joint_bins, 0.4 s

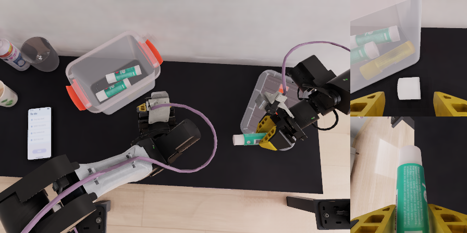R joints 30 104 69 -57 -61 -40, 199 -119 142, -45 75 -48, 72 -1 -69, 29. L joints -57 109 50 -1 -54 -45, 313 158 56, 84 18 -51, 13 -98 -13, 46. Camera 109 102 771, 23 -1 -97, -2 -100 0

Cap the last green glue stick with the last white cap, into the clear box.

127 128 128 128 128 128 0 128 128 127 128 128 128 126
